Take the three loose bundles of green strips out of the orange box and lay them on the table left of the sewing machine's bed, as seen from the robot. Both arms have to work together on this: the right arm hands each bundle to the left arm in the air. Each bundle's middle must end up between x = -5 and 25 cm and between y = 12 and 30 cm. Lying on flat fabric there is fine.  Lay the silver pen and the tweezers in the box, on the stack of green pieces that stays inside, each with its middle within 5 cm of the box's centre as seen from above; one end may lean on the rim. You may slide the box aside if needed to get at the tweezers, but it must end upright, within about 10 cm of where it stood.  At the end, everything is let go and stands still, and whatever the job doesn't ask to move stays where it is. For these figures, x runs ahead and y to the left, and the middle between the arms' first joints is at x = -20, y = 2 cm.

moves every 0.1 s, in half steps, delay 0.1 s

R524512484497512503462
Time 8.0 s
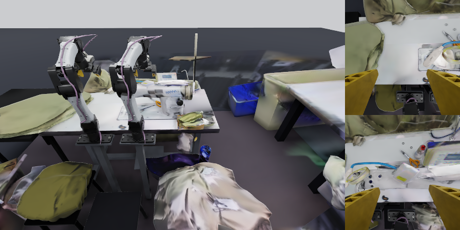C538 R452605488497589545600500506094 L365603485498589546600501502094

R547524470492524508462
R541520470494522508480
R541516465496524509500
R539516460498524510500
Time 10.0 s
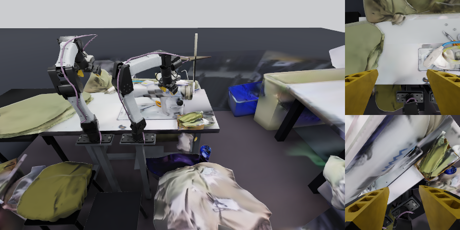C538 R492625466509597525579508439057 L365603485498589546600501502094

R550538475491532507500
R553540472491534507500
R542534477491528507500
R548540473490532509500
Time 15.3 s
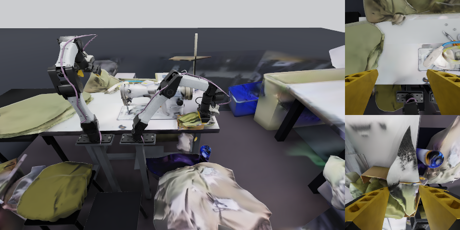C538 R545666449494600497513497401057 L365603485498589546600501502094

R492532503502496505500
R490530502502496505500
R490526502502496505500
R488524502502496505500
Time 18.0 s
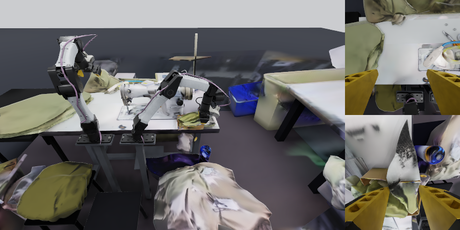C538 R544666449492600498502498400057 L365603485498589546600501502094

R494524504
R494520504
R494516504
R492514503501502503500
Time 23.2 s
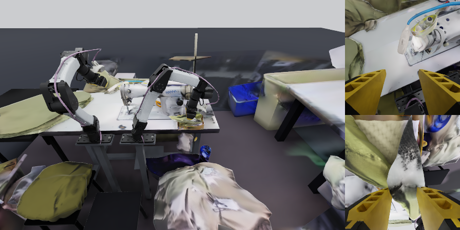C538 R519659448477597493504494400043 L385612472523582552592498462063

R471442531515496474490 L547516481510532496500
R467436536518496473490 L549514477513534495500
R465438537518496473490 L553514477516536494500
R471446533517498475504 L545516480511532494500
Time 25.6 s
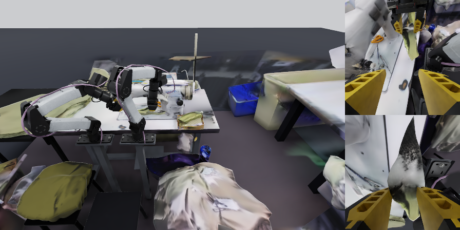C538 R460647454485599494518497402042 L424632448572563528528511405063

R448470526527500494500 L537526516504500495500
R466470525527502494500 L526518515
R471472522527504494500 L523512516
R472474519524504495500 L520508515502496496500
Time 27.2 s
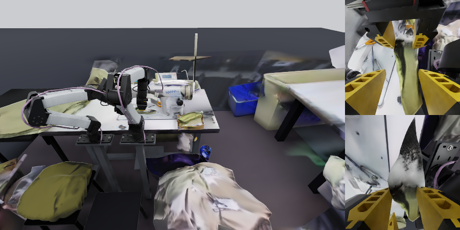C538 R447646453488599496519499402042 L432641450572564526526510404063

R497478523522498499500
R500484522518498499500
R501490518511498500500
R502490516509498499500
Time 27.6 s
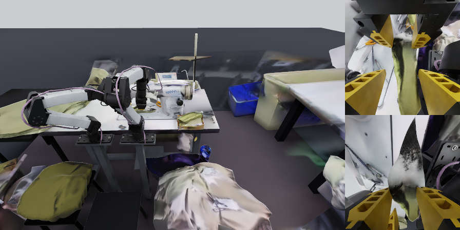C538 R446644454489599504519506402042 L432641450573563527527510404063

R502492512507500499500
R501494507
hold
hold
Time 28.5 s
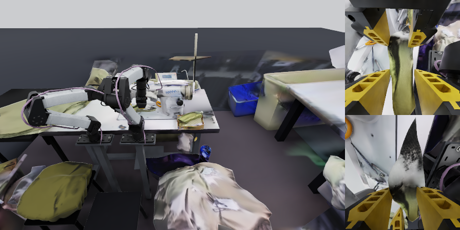C538 R446643455489599506519508402042 L432641450572563527527510404035

R500500504 L502500496500502500491
R500500504 L500500496500502500491
R500500504 L500500496500502500491
R500500504
R500500504
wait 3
R499500502499500502520
R498500504499500502520
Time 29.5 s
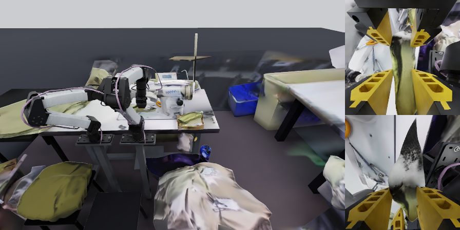C538 R446643455489599506520508402048 L432641450572563527527510404035

R499500502499500502514
R500502496
R501500494
R500500496
R515488495 L479518493494502504490
R529474497 L459540483487506510490
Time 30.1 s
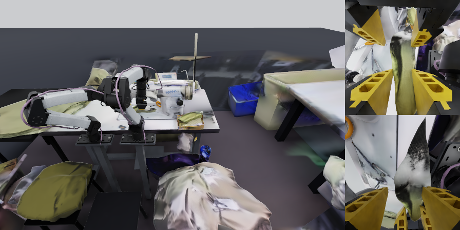C538 R446643456488599507519509402061 L432641450573563526526510404035

R536468498501498498500 L451552477482508512490
R562480507509496489500 L428564480478506527490
R593492518516494478500 L400576484472504540490
R595498521515490469500 L401582482470498546490
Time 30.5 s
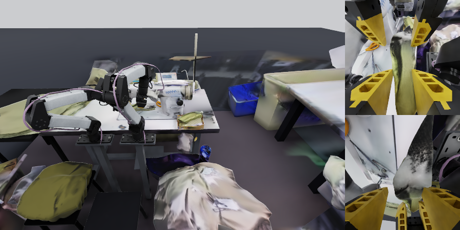C538 R445638455471595509509512401061 L431637450581555520516512402035

R628506522517486455500 L380594486468488556490
R633510519514482441500 L386604482466480559490
R635512520514480432500 L391610480463474561490
R638516522512478420500 L396622480461466566490
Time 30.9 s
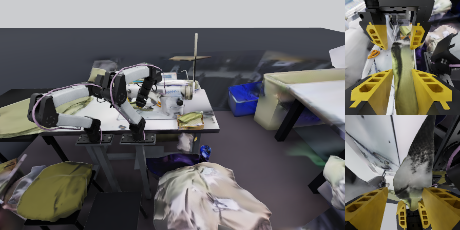C538 R443637455457590512502514401061 L429633451585551513506515401035

R641518525511478418500 L397624482461462566490
R643518526513480419500 L398624485462462569490
R633514530512484425500 L408616481463466562490
R593510511506490459500 L424558494480486542490
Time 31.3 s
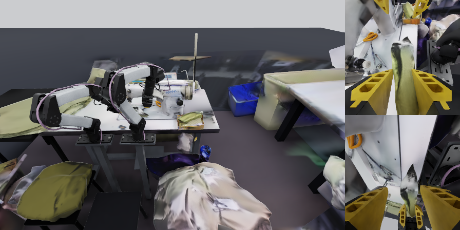C538 R459638459485597517512519403062 L418647450568571515518503402035

R555510497500494480500 L448524506492492523490
R557512494499500493500 L438508524499496517490
R557512494500498500500 L437494532507502514490
R545510495 L446486536511502509490
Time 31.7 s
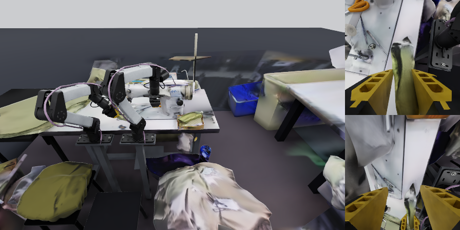C538 R470640460494598518515519403062 L407653451557581514525499403035

R546508498502498505500 L444488535511508509490
R546506500504496506500 L438492533509510510490
R539506501505498509500 L445492533508506508490
R543508501504498510500 L442492534508508508490
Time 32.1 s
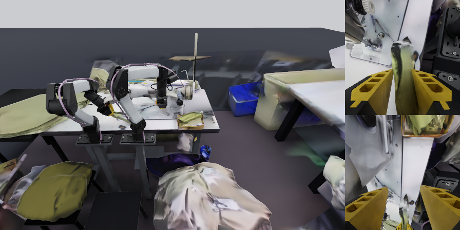C538 R482642459496598519514519403062 L397654456552584514526500404035

R542508503505498513500 L436494534508508508490
R533506505506498511500 L442490534510506507490
R538508503506498511500 L441492538511506505490
R540508504505496513500 L439492541510504502490
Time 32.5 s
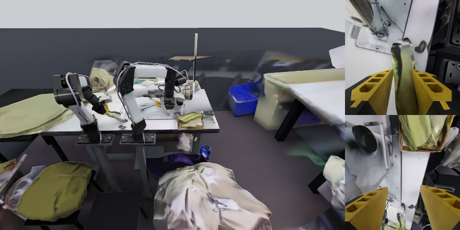C538 R491643459495598520514520403062 L387655460549586514525502403035

R532506507505496513500 L446492540508502501490
R535510504505498513500 L445492548512498498490
R534510506506498516500 L442494554515496495490
R530508506506498516500 L447492554513494495490
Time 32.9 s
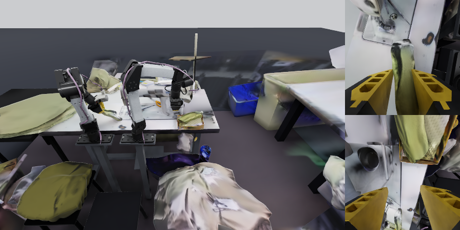C538 R501645459494598521515521404062 L378656465549586516527502404035

R534510506508500517500 L449494565518490493490
R533510505508498517500 L449492574523486488490
R527506507509500515500 L455490570523486488490
R531508509511500515500 L453492580524482484490
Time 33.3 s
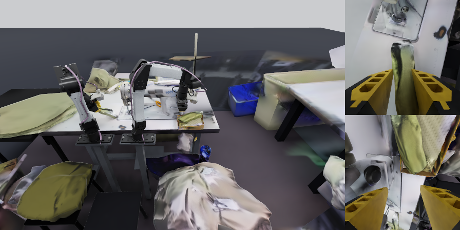C538 R511646460493597523515524404062 L369658472550584521533504406035

R533508510512502518500 L454490587528478481490
R527506509512502518500 L460490579526478480490
R531510509512502518500 L456492583526474479490
R531512509514502519500 L454492589525470476490
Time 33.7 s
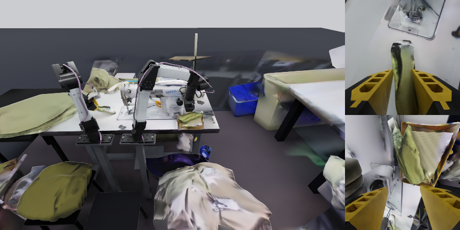C538 R521648460493596526515527405062 L362659481553579531541509409035

R524508510512502518500 L459490581523474477490
R528514512510504517500 L458494584521472476490
R531516513508504517500 L454496587520468474490
R522512514506502516500 L462494575518472477490
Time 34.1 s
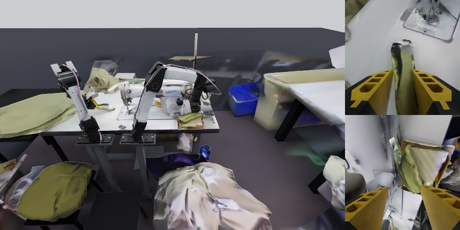C538 R531649462493595530514531406062 L356662490555572542552509415035

R528518516503502514500 L456500577517470475490
R529522519499502513500 L452500582517470475490
R518518519499502513500 L459498572516476477490
R515524521492500509500 L459500572514476478490
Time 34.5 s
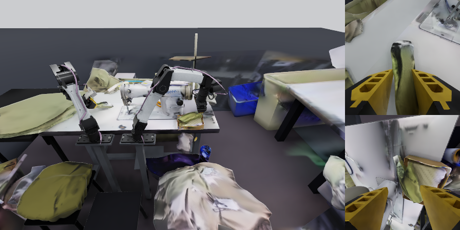C538 R542651464496595531515531406062 L350666498555566551563506423035

R510524524486498507500 L463500567511478479490
R513522531485498505500 L462502569511478479490
R495522526490498509500 L471496553511484483490
R487522521489500511500 L481498540511488485490
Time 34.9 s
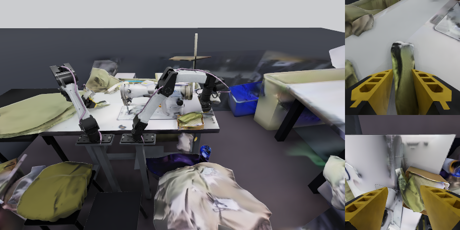C538 R548652468501597526520525405062 L346670505555563555570502429035

R484522517489502511500 L487500531510490487490
R489520521489502511500 L488504529509492489490
R485520524489502511500 L489508526508494491490
R482522521491502511500 L489512521506494492490
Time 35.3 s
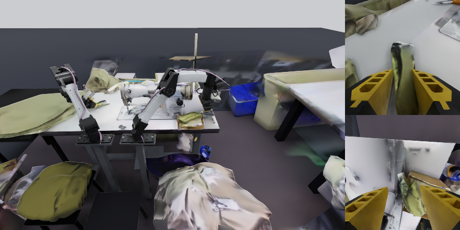C538 R550653471504597522523521405062 L345670507556559558572501430035

R480522517491504511500 L488514519503494493490
R480522516491504511500 L487518516501494494490
R482520516491504511500 L486522513498492495490
R481520514493504512500 L486522512497492497490
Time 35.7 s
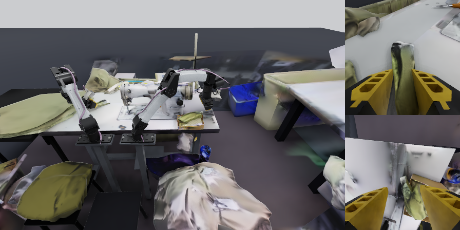C538 R552654473506598519524517405062 L345671509557556560572501430035

R475520509494504515500 L487520510496494498490
R472520504496506516500 L489520506494494498490
R471520503497506516500 L490518504494494498490
R472520504497506516500 L490518504494494498490
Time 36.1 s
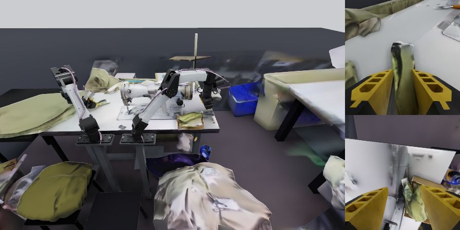C538 R552654474507598518525516404062 L345671509557555561572502431035

R470520505497506516500 L490518504494494498490
R474518504497504516500 L490518502494494499490
R480514502497502512500 L491516501493496501490
R488506502499502506500 L493514497492496503490
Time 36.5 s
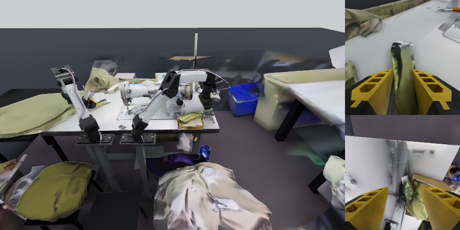C538 R550656474501599516522515404062 L345672510558553562573500432035

R496498500 L493512495494498504490
R499496502 L494512493494498504490
R499496502 L494512493494498504490
R499496502 L496512494494498504490
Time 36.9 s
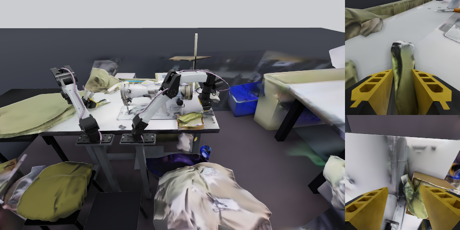C538 R549657474500599515521515403062 L344672511558553562573500432035

R500496500 L496512494494498504490
R500494500 L496510494494500504490
R502494501 L496510494
R502492501 L498508495
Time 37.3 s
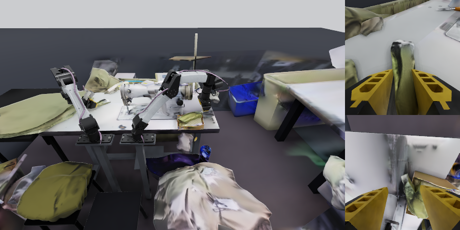C538 R548657474499599516521515403062 L344672511557555562574500432035

R504492502 L500506496
R502490501 L500504496
R502490501 L502502496
R502490501 L503500497
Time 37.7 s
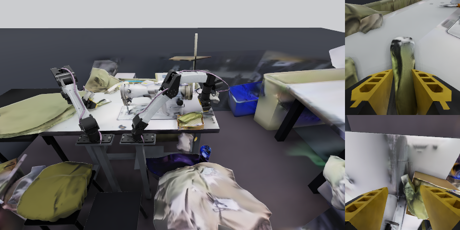C538 R549658474499599516521516403062 L343673510556556561574500432034

R502488501 L503498497
R500490500 L503498497
R500490500 L503498497
R500492500 L503498497
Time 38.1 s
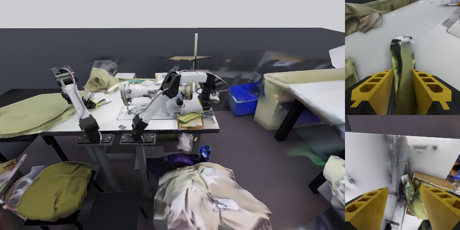C538 R549657474500599516521516403062 L343674510556557561574500432034

L503498497
L505498498
R500504500 L504498500
R500504500 L504498500
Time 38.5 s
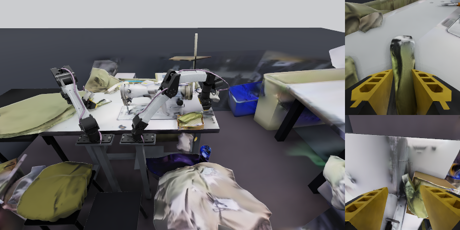C538 R549656474501599516521516404062 L343674510556557560574500432034

R500504500 L504498500
R500504500 L504498500
R500504500 L504498500
R501504498 L504498500
R500504500 L504498500
R500504500 L504498500
R501516503497498503463 L504498502503500497520
R502528505494496504463 L504498502503500497520
R504550510493494506480 L505492504506500496514
R504576517490490509500 L501484513509500499500
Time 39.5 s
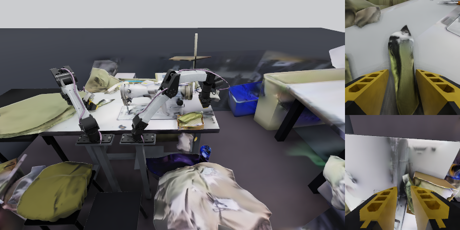C538 R549655475502599517522516404025 L344675508556559559574497433052

R502586512488490512500 L500468500505500498500
R503582508491492511500 L500450489501500494500
R498562499493494510500 L495432485501500494500
R494548493493496510500 L489416485
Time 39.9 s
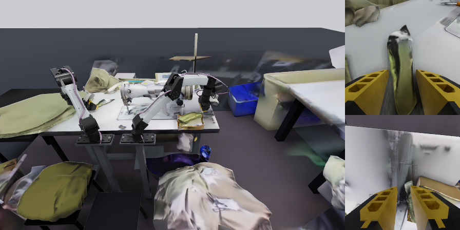C538 R549665477495599514524514404025 L344675506557559556574491434052

R489536491494496508500 L483402495513502501500
R483534489493496510500 L480398507519504506500
R479534489493496510500 L483404510521504507500
R481530490493496510500 L488422512519504506500
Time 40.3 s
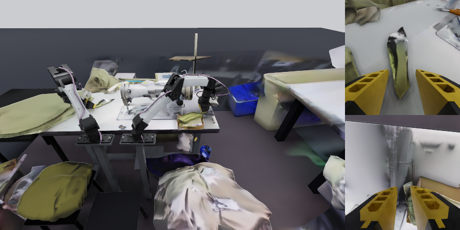C538 R548667477493599513524514404025 L342668503557560555575489435052

R484524491495496507500 L487428514519504506500
R488518493496496505500 L485430515521504507500
R486518492496496505500 L481426518523502508500
R490512493497496503500 L481426518524502510500
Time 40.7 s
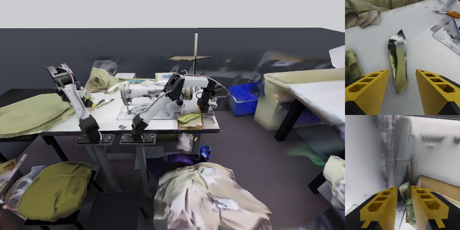C538 R546669476490599511524513404025 L341666502558560555574488434052

R491508496 L483424519524502510500
R493504497 L482424521524504510500
R492504494 L482426523524502510500
R492502494 L484434522523502508500
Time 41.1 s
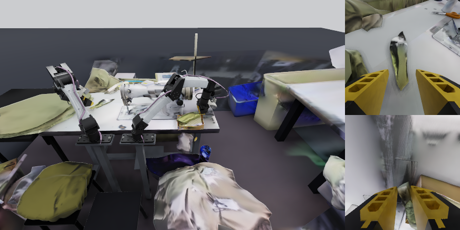C538 R546670476490599511524513404025 L340663502557560556574490434052

R492502492 L490440519521502507500
R492502492 L490442519521502507500
R492502492 L490442519523502508500
R492502492 L489442521523502508500
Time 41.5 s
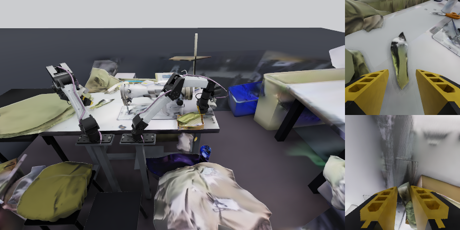C538 R546670476490599512524514404025 L340662502557560556574491434052

R494502493 L490446519521502507500
R494502493 L496462516516502503500
R495502496 L503482508510502498500
R495500496 L506498502
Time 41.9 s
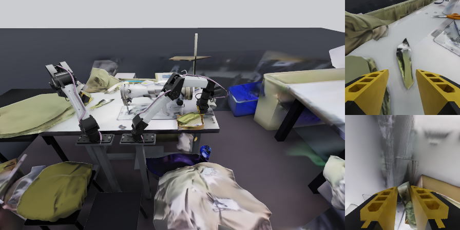C538 R545670476490599511525514404025 L338655505555558561574500433052

R495500496 L504502500
R497500497 L503504499
R497500497 L501506498
L501506498
